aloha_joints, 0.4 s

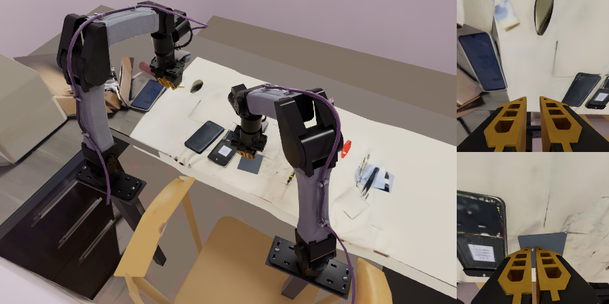R joints 47 116 79 -54 -1 46, 248 -42 17, -1 0 -100, 1 -100 0, 2. L joints -7 105 88 -73 0 -6, 337 270 118, 0 0 -100, -1 -100 0, 14. Camera -275 -204 798, 53 23 -82, 40 -92 0
[-0.117, 1.836, 1.541, -1.280, 0.000, -0.112, 0.15, 0.816, 2.016, 1.383, -0.943, -0.010, 0.810, 0.02]

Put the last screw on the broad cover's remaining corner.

[-0.117, 1.836, 1.541, -1.280, 0.000, -0.112, 0.14, 0.806, 2.030, 1.594, -1.143, -0.005, 0.799, 0.00]
